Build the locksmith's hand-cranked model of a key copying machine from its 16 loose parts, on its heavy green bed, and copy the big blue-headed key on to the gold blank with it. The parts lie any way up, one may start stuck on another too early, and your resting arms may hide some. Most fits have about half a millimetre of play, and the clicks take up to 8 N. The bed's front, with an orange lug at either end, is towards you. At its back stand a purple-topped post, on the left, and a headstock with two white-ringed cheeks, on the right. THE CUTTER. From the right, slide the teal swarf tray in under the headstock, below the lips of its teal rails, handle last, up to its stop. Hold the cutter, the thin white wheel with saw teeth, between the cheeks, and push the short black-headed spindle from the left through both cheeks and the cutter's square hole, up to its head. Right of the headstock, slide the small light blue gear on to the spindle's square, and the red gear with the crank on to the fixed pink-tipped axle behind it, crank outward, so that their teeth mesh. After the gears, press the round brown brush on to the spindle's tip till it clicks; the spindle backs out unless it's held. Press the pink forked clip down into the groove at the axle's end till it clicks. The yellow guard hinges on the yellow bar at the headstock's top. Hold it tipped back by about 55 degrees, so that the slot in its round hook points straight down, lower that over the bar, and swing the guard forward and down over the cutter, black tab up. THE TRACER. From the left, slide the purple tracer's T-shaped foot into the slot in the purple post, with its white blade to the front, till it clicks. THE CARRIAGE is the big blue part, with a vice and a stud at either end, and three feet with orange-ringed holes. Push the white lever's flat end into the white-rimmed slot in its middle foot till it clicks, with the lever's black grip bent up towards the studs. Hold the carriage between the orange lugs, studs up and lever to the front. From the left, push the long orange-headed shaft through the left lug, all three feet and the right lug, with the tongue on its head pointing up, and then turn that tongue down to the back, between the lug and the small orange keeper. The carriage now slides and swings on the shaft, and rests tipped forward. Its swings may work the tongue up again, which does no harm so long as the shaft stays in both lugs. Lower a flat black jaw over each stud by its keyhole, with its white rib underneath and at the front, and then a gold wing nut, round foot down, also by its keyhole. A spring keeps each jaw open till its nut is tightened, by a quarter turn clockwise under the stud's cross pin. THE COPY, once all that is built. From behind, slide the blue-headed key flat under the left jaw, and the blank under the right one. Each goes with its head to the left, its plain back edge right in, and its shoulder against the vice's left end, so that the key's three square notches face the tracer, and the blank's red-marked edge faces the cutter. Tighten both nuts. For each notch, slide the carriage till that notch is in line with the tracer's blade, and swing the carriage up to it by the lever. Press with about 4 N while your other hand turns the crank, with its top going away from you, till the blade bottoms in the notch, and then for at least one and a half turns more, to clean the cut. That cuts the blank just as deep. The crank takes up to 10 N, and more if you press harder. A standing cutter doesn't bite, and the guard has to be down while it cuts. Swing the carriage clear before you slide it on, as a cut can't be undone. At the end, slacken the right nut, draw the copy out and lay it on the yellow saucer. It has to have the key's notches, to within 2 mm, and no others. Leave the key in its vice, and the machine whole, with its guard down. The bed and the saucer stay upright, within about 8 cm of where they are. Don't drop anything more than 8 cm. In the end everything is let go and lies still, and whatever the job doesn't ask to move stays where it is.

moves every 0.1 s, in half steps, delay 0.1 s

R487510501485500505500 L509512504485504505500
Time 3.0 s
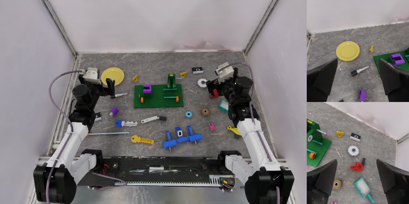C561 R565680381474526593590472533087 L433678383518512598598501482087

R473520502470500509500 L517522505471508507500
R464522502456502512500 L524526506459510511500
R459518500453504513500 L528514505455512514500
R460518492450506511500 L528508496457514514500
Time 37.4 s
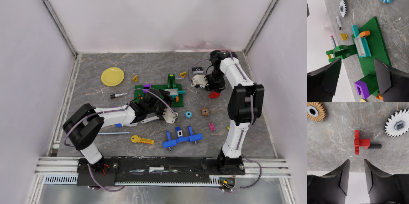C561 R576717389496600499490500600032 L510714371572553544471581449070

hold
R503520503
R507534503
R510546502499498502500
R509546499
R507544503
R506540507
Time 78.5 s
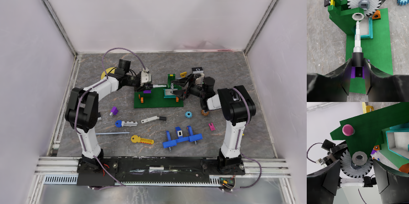C561 R515712393418515555499596473070 L487712392587548515502526404024

R497498503
R497498503
hold
hold
hold
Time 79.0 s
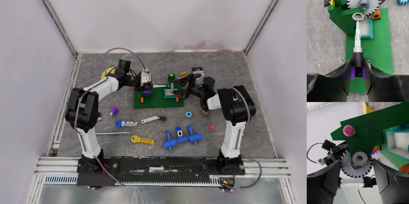C561 R515712393418515555499596473070 L487712392587548515502526404024

R501504507 L509498499
R505508513 L515496500
R505508515 L515496500
R502512510 L516494503501500498490
R503510508 L515496506
R503510508 L518496510
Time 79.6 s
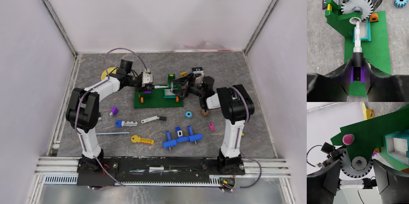C561 R515713395419515556499597474069 L489712391587547513501526403024

R504508506 L516496509
R504510506498500499490 L511498511
R503512508 L507504509
R504510506 L505504509
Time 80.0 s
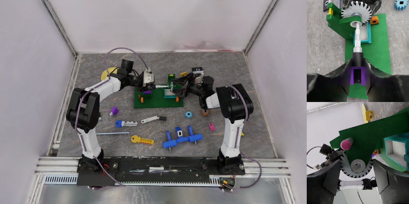C561 R515714396419515556499597474069 L490711391587547514501527404024

R505508504 L505504509
R504506500 L505504509
R504506500 L503504508
R504506500 L501506507
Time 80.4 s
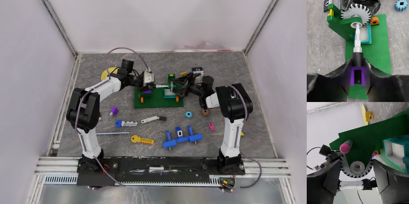C561 R515714397419515556499597474069 L491711391587546514501527404024

R504506500 L501506507
R504506500 L499508506
R504506500 L500508504
R504506502 L498508504
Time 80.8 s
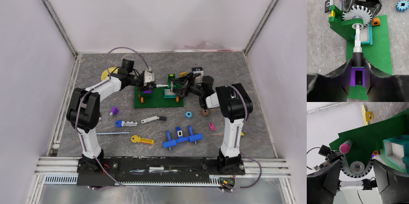C561 R515714397419515556499596474069 L491710392588546515502527404024

R502504501 L497508501
L496508498
L496506498
L496504498
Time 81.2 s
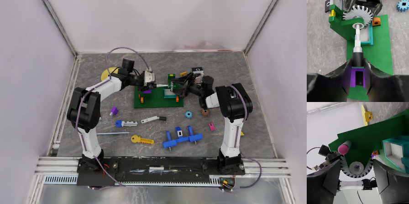C561 R515715397419515556499596473069 L492711392588546515502527404024

L496504498
L496504498
L496504498
L496504498
L497504497
L499504497
L499504497
L499502497
L499502497
R499502497 L496504498
R497502497 L493506501498498499490
R497502497 L494506499
R497502497 L496506498
R497502497 L499506497
R497502497 L499506497
R497502497 L499506497
R497502497 L499506497
R497502497 L499506497
R497502497 L499504497
R497502497
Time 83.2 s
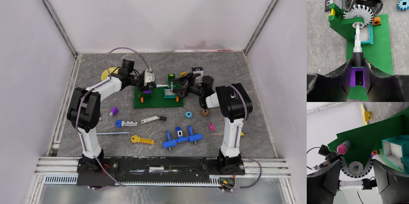C561 R515715397418515556500596473069 L491711392587546515502527404024

R497500497
hold
hold
R497496501
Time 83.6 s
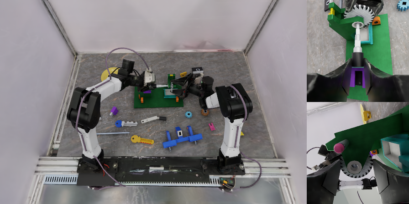C561 R515715396418516556500596472069 L491712392587546515502527404024

R497496501
R497496501 L505500498
R497496501 L508500497
L510500498
L512500498
L511500500
L511500500
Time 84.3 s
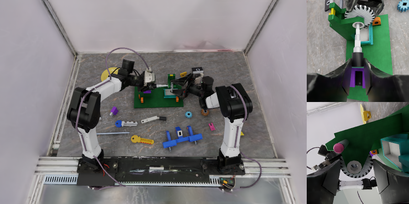C561 R515715396418516556500596472069 L491712392587546515503526404024

L522502500
L529500499
L533500499
L532496503
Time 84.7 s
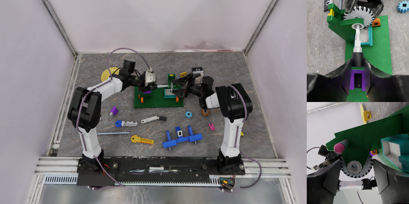C561 R515715396419516556500596473069 L493713392588546515503525403024

L529492508
L527492507
L530492506
L531492504
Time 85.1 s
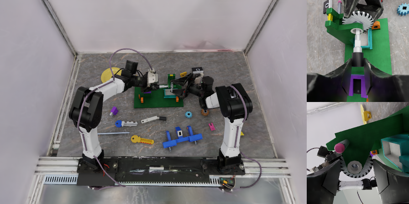C561 R515715396419515556500596473069 L496713392588546515503526403024

L524492504
L520492504
L516494504
L516494504
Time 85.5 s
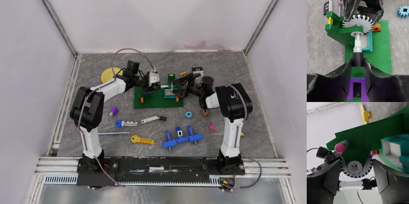C561 R515715396419515556500596473069 L497712392588546515503526403024

L516494504
L516494504
L512494503
L503494503
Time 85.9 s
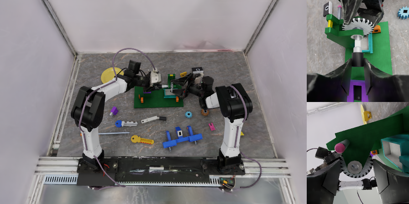C561 R515715396419515556500596473069 L499712392588546515503527404024

L497496503
L497496503
L497496501
L497496501
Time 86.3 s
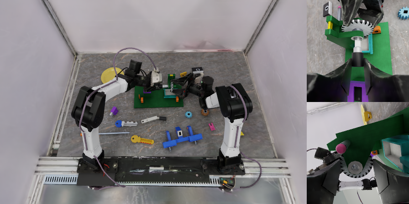C561 R515715397419515556500596473069 L500712392587547515503526404024

L497496501
L497496501
L497496501
L497496501
L497496501
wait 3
L506496501
L513496501
L517494501
L520494504
L519496502
L515500500
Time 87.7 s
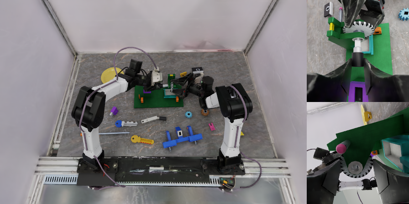C561 R515715397419515556500596473069 L500711393587547516503526404024

L514500502
L517500501
L519500502
L521500502
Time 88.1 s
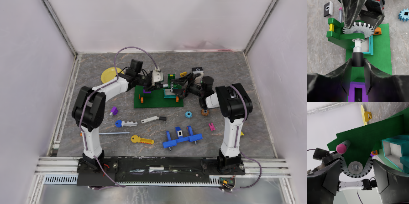C561 R515715397419515556500596473069 L501711392587547516504526403024

L523500503
L523498503503504497490
L523498503504504495490
L522498505504504495490
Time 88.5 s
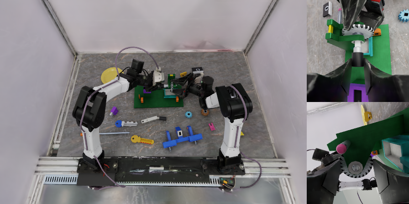C561 R515715397419515556500596473069 L502712392586548516504525403024

L520498504504504495490
L520498504504504495490
L520498504504504495490
L520498504504504495490
L520498504504504495490
L520498504506504496490
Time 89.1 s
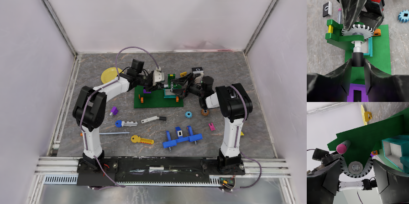C561 R515715397419515556499596473069 L502712392587548515504525403024

L514498504503502497490
hold
L497498503
L497498503
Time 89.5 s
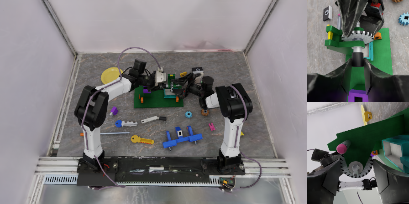C561 R515715397419515556499596473069 L505712392587546515502526404024

L497498503
L497498501
L497498501
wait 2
L504498500
L511500500501500503490
L515500500
L519500502
L523500503
L525500502
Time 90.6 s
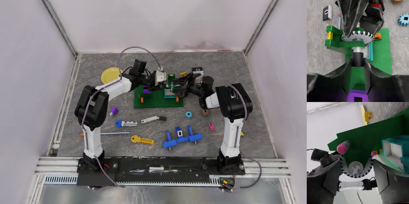C561 R515715397419515556499596473069 L505712392587547515503525403024

L525500502505502504490
L524500504507502503490
L524500504507502503490
L524500504508502501490
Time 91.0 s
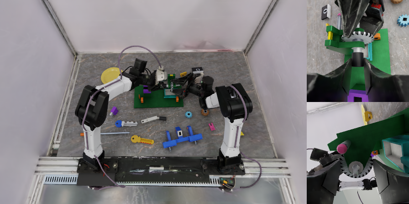C561 R515715397419515556499596473069 L505712392587547514503523403024

L518500503510500502490
L513500505510500502490
L510502507510500502490
L510502507510500502490
L512500507510500502490
L512502507510500502490
L512502507510500502490
L510500507508500501490
L510502507508500501490
L510500507508500501490
L510500507508500501490
L510500507508500501490
L510500507508500501490
L510500507508500501490
L510500507508500501490
L510500507508500501490
L517500501509502499490
L525500498511502500490
L525500498509502499490
L529500497509502499490
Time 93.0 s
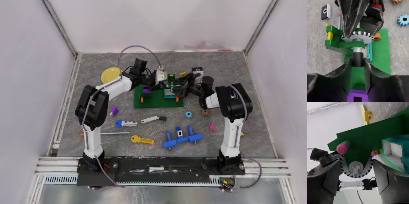C561 R515715397419515556499596473069 L505712392587548514503523403024

L536500498510504498490
L536500498512504498490
L533500499512504498490
L534500497510504498490
L534500497512504498490
L529500499512502498490
L523500501510502498490
L519500502510502498490
L519500502510502498490
L519500502512502498490
L519500502512502498490
L519500502510502498490
L519500502510502498490
L519500502510502498490
L519500502512502498490
L519500502512502498490
L519500502510502498490
L519500502510502498490
L519500502510502498490
L519500502510502498490
L519500502510502498490
L520502500509502504490
L521504496509500508490
L521504496509500510490
L523502497509498515490
L528502496508500512490
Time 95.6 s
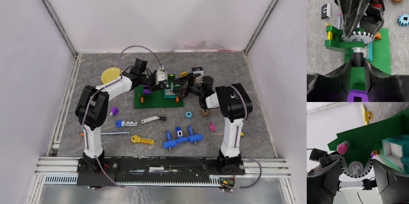C561 R515715397419515556499596473069 L505712392586549514503523403024

L531500498509500508490
L534500497509502504490
L538500499508504501490
L538500499508504501490
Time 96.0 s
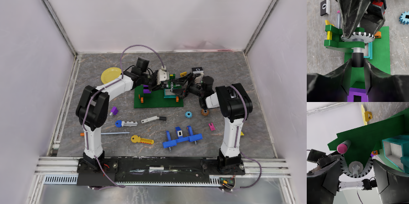C561 R515715397419515556499596474069 L505712392583553516504523403024

L538500499509504499490
L538500499509506499490
L538500499510506498490
L530500500510506498490
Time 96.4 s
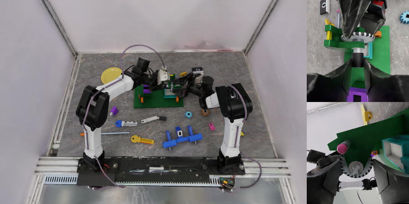C561 R515715397419515556499596474069 L505712392582554517504523403023

L526500500510506498490
L525500502510506498490
L522500500508504497490
L517500501508504497490
L517500501510504498490
L517500501508504497490
L517500501508504497490
L517500501508504497490
L517500501510504498490
L517500501508504497490
L517500501508504497490
L517500501508504497490
L517500501508504497490
L517500501508504497490
L517500501508504497490
L517500501508504497490
L517500501508504497490
R500500500497500501514 L517500501510504498490
R500500500497500501508 L517500501508504497490
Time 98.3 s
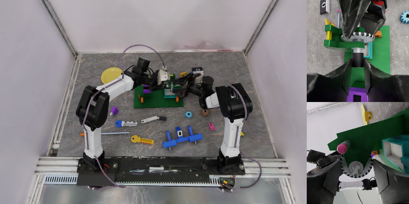C561 R515715397419515556499596474070 L505712392582555517504523403023

R500500500497500501508 L517500501508504497490
R500492500 L517500501508504497490
R499492502 L517500501508504497490
R499492502 L517500501508504497490
R500492500 L517500501508504497490
R499492502 L517500501508504497490
R500492500 L517500501508504497490
R500492500 L517500501508504497490
R500492500 L517500501508504497490
R499492502 L517500501508504497490
R500494500 L517500501508504497490
R500494500 L517500501508504497490
R500494500 L517500501508504497490
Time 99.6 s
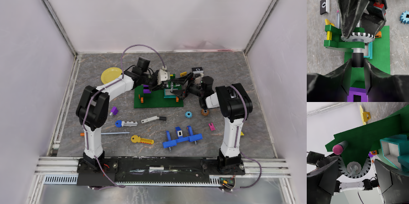C561 R515716397419516556500596471078 L505712392582554517504523403023

R498496499 L517500501508504497490
L517500501508504497490
L517500501508504497490
L517500501508504497490
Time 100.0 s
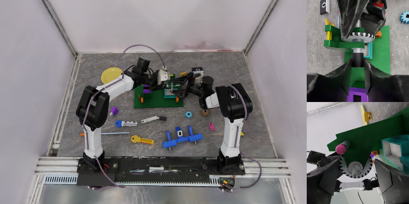C561 R515715397419515556499596472078 L505712392582554517504523403023

L517500501508504497490
L513500501506506496490
L509502499504506495490
L504502500502506494490
L500502500501506494490
L500502500501506494490
L500502500501506494490
L508500497501508492490
L518498494503510493490
L522496494503510493490
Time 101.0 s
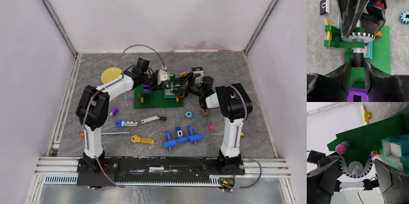C561 R515715397419515556499596472078 L505712392583554516504523403023

L529494493503510493490
L534492493504510491490
L540490493506512492490
L540490493506512492490
L538490492506512492490
L538490492506512492490
L535492495506510492490
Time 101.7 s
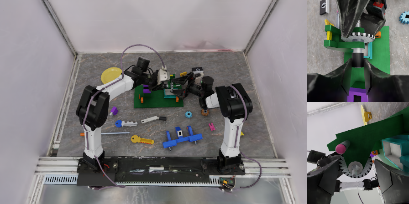C561 R515715397419515556499596472078 L505712392583554516504523403023

L529496497503508493490
L524498499502506494490
L522500500502506494490
L519502502502506496490
L521502502502506494490
L522502500502506496490
L522502500502504494490
L522502500504504495490
L522502500504504495490
L521502502504506495490
L521502502504506495490
L522502500504506495490
L522502500502504494490
L522502500502504494490
L522502500504504495490
L522502500504506495490
L522502500504506495490
L511500500502502501508
L500498500499500506500
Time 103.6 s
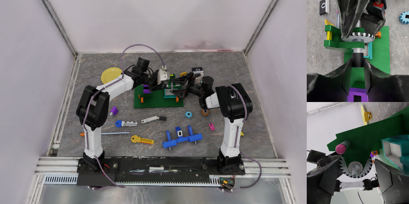C561 R515715397419515556499596472078 L505712392583554516504522403023

L500498500499500506500
L503498499
L509494495503502503500
L516490494504504502500
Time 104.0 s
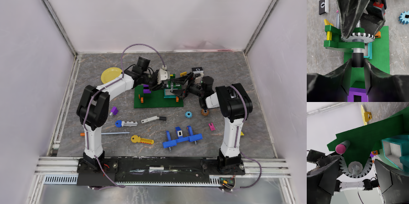C561 R515715397419515556499596472078 L506712392582555515503522402024

L517488492504506500500
L517486492503506497500
L517484490502506496500
L519484491502506496500
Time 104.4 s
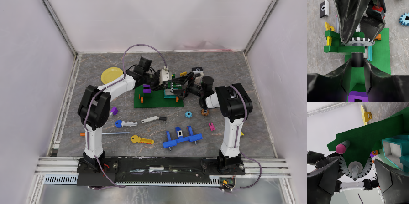C561 R515715397419515556499596472078 L508712392583554515503524403024

L522484490502506496500
L524484490502506496500
L525486491
L525486491501504498500
L525486491
L525486491
L520488493
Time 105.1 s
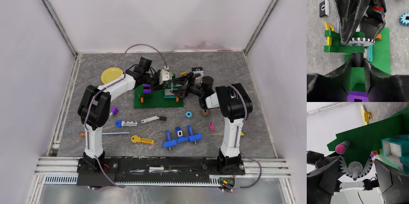C561 R515715397419515556499596472078 L508712393582555515503523403024

L515490495500502500500
L510494498
L510494498500500500500
L505496498
